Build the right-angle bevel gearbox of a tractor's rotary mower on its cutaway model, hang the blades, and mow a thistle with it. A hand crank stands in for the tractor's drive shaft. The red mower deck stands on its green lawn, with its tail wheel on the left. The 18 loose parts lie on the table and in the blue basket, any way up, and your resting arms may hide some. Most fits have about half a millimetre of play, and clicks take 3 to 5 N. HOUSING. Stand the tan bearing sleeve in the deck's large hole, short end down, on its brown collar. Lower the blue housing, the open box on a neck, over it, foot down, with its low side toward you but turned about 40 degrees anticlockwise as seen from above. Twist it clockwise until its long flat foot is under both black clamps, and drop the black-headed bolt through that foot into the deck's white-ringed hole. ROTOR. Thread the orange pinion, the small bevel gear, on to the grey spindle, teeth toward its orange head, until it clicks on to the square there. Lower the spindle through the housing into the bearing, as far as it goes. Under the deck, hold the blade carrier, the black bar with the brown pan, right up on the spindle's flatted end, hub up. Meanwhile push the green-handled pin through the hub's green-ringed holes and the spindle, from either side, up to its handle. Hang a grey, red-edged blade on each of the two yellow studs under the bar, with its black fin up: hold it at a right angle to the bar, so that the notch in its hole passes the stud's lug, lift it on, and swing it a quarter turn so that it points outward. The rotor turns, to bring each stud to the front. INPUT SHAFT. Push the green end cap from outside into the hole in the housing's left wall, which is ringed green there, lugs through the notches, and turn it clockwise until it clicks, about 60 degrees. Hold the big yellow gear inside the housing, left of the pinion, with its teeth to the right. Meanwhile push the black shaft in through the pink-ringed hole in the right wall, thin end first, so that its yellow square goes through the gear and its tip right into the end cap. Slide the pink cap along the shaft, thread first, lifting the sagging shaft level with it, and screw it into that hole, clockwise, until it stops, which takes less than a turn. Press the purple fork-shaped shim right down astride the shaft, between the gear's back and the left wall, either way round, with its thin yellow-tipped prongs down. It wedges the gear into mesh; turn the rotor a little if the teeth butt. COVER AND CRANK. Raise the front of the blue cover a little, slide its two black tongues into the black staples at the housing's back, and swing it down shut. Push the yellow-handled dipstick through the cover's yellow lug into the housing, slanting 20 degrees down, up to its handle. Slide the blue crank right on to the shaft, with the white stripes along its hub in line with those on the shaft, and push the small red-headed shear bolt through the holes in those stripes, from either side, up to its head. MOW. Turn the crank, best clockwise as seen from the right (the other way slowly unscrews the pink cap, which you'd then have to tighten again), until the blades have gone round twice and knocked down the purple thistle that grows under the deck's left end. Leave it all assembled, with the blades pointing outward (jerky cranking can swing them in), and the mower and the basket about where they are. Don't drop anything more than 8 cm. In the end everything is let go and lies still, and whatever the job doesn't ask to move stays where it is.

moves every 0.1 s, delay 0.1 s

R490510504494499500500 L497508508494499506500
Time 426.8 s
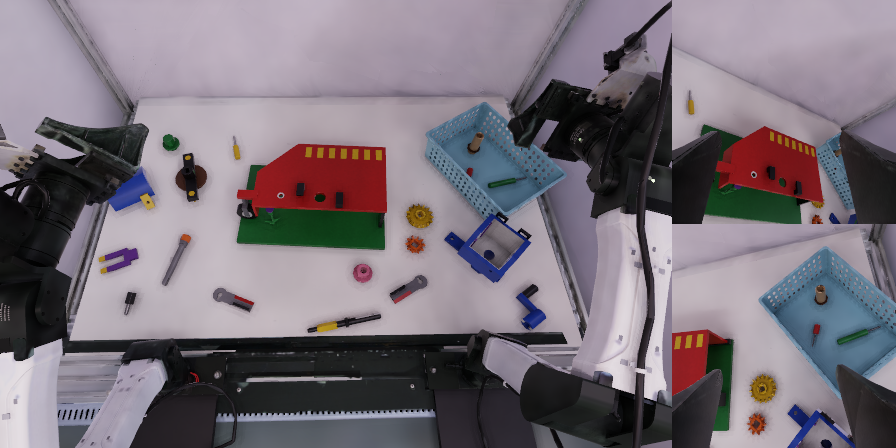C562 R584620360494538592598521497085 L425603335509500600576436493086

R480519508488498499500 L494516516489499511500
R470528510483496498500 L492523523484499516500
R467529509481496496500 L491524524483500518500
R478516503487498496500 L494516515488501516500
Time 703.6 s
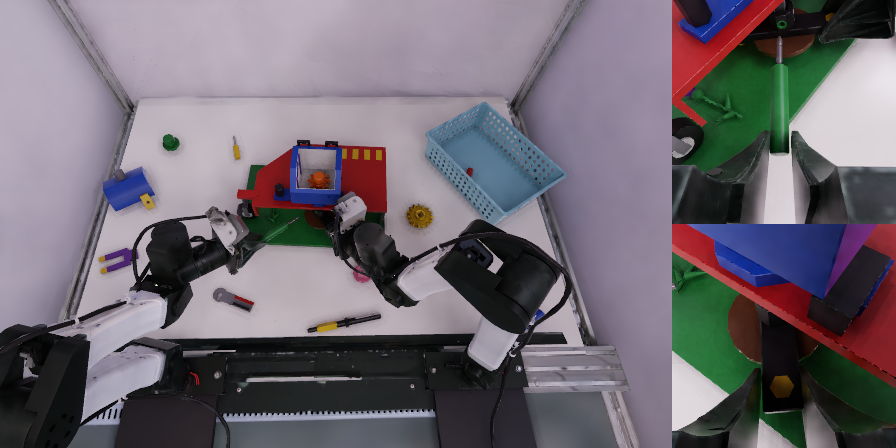C562 R498697351446530579582499557026 L461686337577526558558509419014

R500496501
R500498500
hold
hold
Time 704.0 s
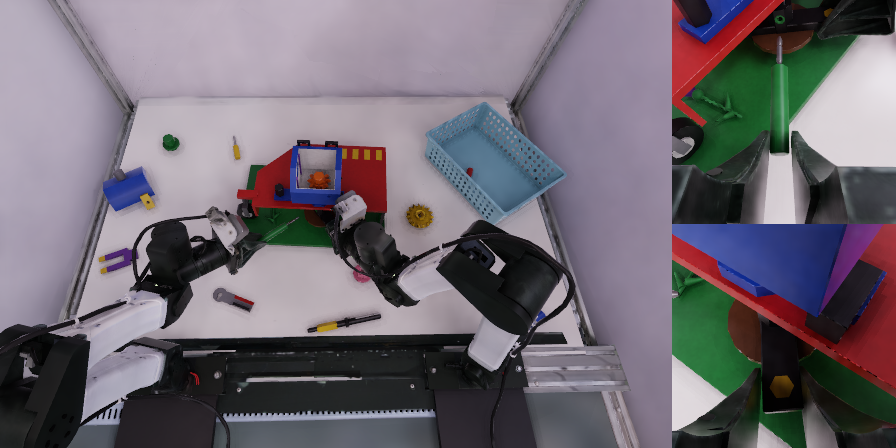C562 R498696351446529579582498557026 L461686337577526558558509419014

hold
hold
R499497499
R499494499
R499491499
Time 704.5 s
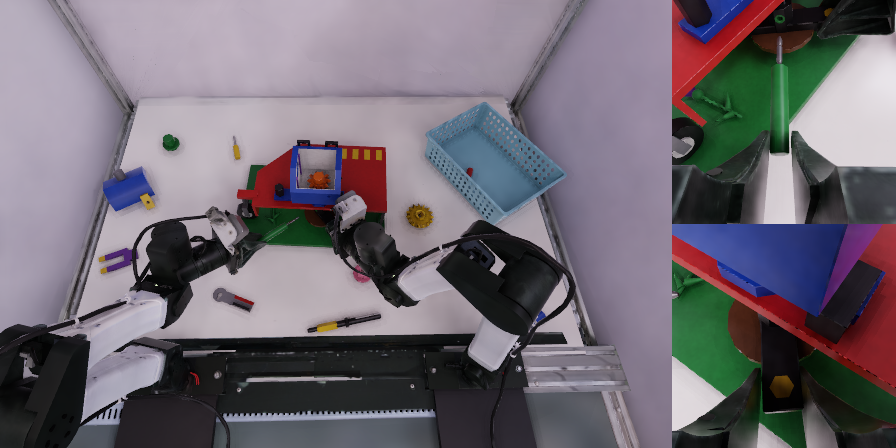C562 R498696351447529579583498556026 L461686337577526558558509419014

R498489499
R498490499500499501490
R498493498
R499498498
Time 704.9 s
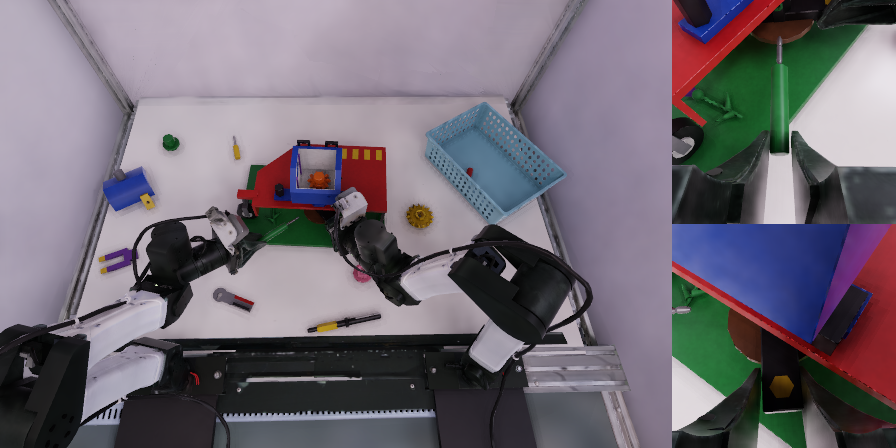C562 R498692351447528580583498556026 L461686337577526558558509419013

R499499499
R498498499
R498498499
R498498499
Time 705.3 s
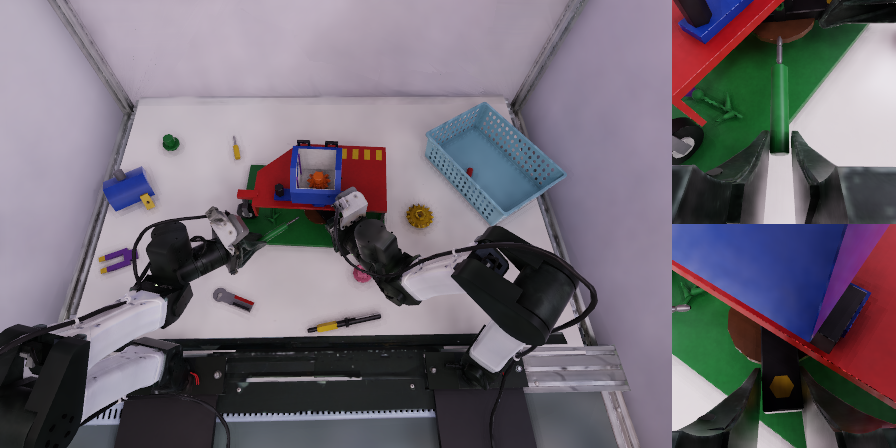C562 R498692351447529580583498556026 L461686337577526558558509419013

R498498500
R498499499
R498499499
R498499500
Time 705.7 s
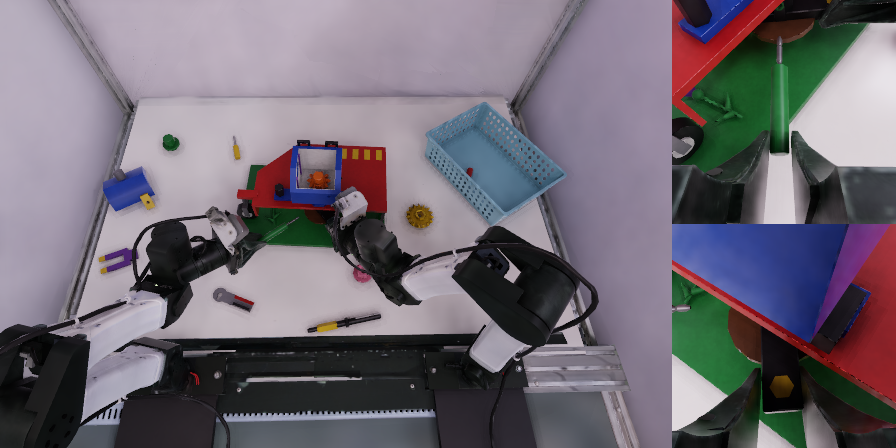C562 R498692351447529579583498556026 L461686337577526558558509419013

R498499500
R498499500
R498499500
R498498500
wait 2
L503500503498500499490
L507501505494500497490
L511501508492500496490
L512499512491499495490
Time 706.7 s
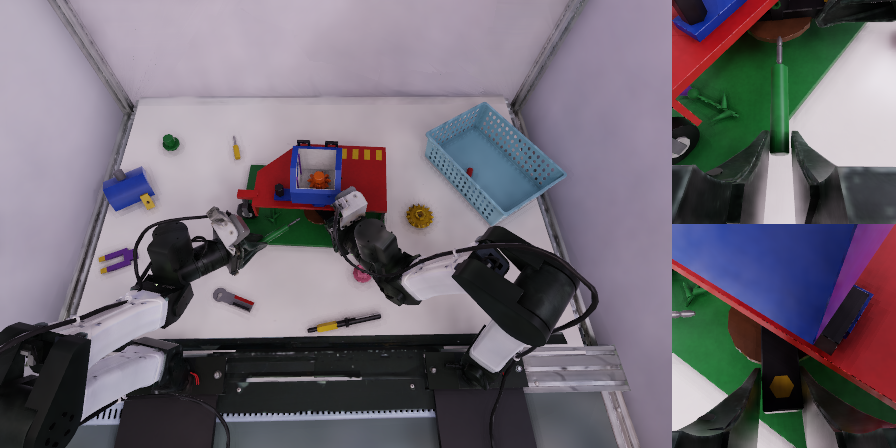C562 R497692351446529579582498557026 L462688336578528556557505418013

L510492515495499495490
L509488516497498495490
L508489516497498495490
L509489516497498495490
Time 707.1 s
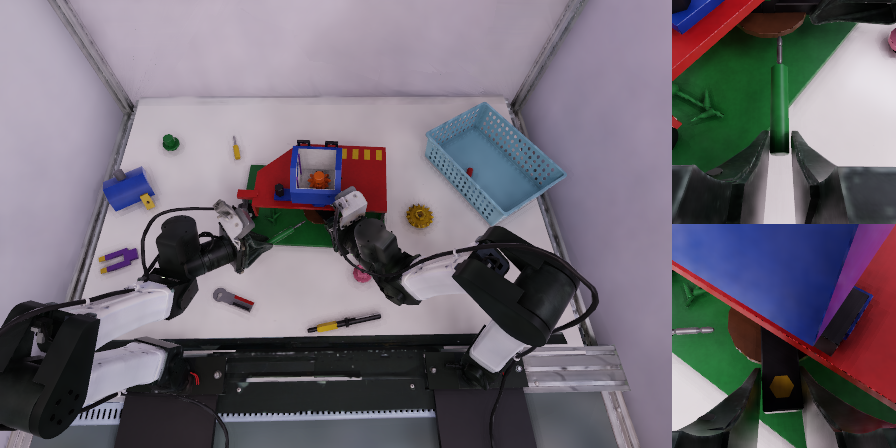C562 R497692351446529579582498557026 L464689337579530554557497418013

L509489517497498495490
L510489517497498495490
L509488517498498496490
L507488515500498497490
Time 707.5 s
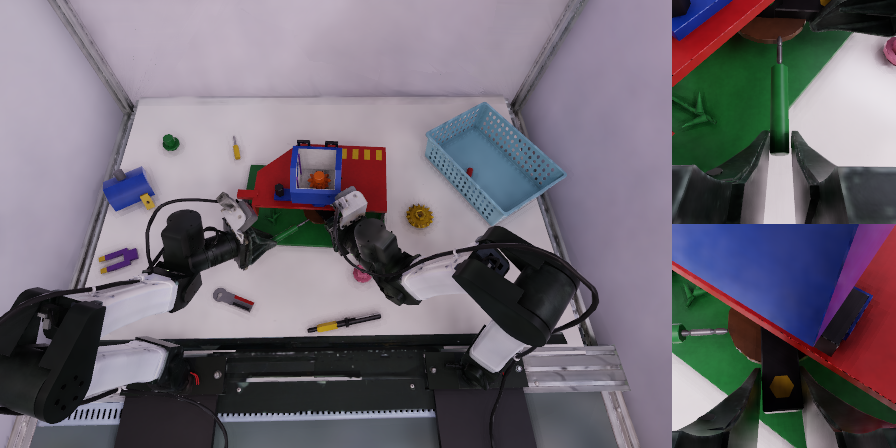C562 R497692351446528579582498557026 L466689339580531552557490419013

L504489514501498497490
L502491512
L502491511
L502490512503499498490
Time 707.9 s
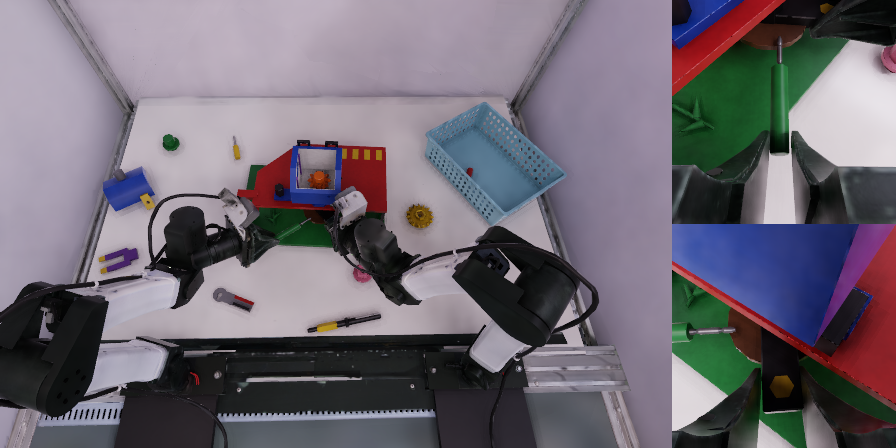C562 R497692351446528579582498557026 L467689339580531552557488419013

L502490512503499498490
L502490511503499499490
L500493507
L499496504
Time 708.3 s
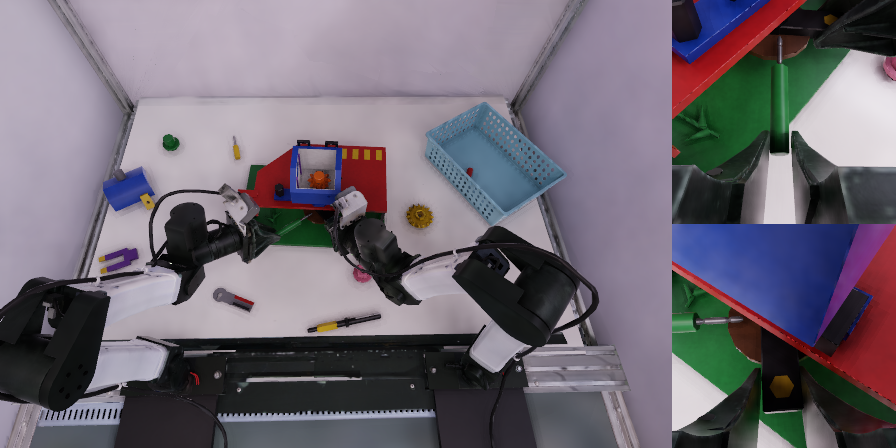C562 R497692351446528579582498557026 L468687342580529553558489419013

L499499501
hold
hold
hold
hold
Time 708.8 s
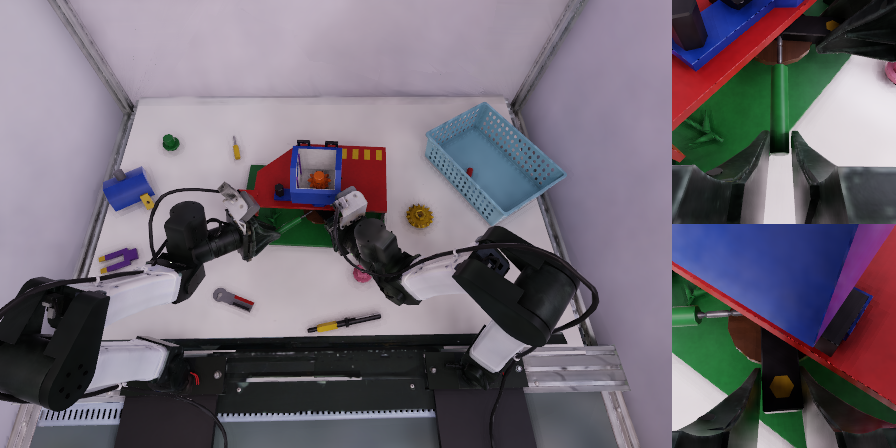C562 R497692351446528579582498557026 L468686342580529553558489419014

L500498502
L501496504
L503496505
L505498505
L504502503
L503505500
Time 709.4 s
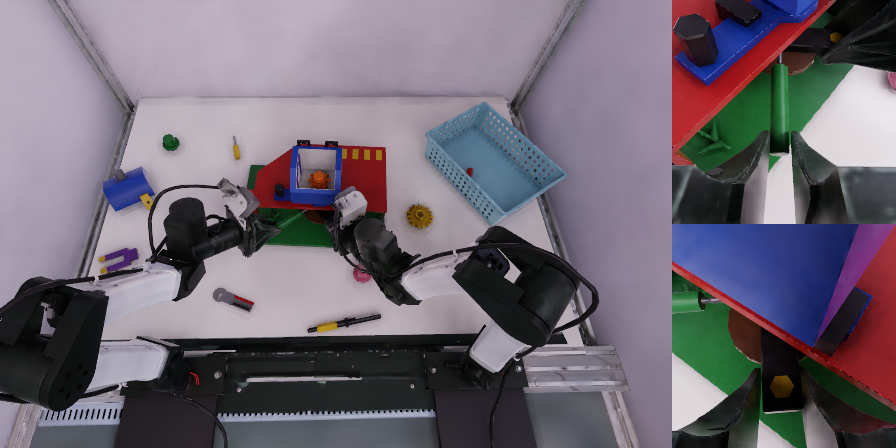C562 R497692351446528579582498557026 L468684344579527554559491419014

L503504499
L503503499
L503503499
L503503498
L502503498
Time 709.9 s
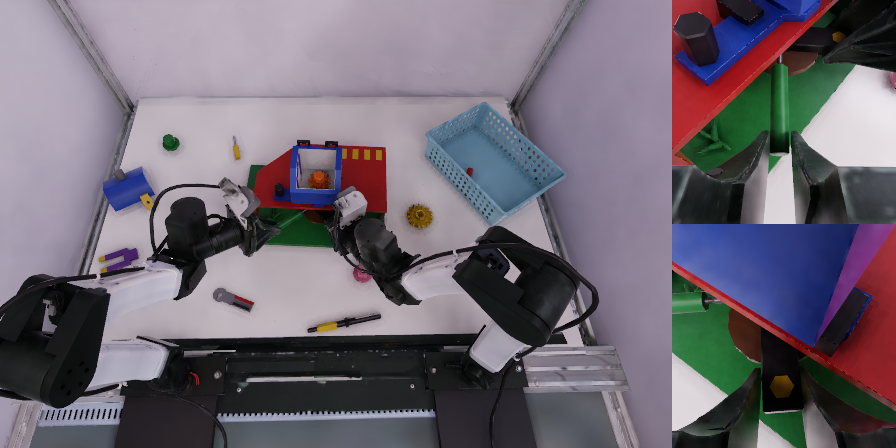C562 R497692351446528579582498557026 L468685344579528554558490419014

L501502499
L501502499
L500502499
L500502499
